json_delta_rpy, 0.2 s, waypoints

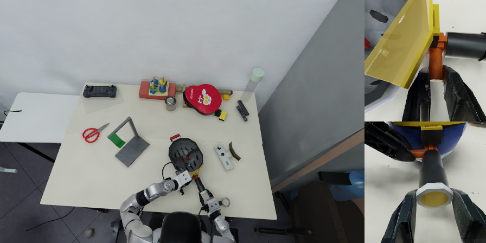R 218 -95 58, 84 47 -27, 49 -87 0, 36. L 276 -21 62, 40 -67 -62, -86 -51 -1, 13. Camera 46 19 1061, 49 2 -87, 7 -100 2

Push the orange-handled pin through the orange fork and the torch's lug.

{"right": {"position": {"x": -0.5, "y": 1.3, "z": 0.9}, "rotation": {"roll": 0.1, "pitch": 0.0, "yaw": 0.2}, "grip": 0.70}, "left": {"position": {"x": 0.1, "y": -1.7, "z": 1.2}, "rotation": {"roll": -0.4, "pitch": -0.3, "yaw": -0.2}, "grip": 0.00}}
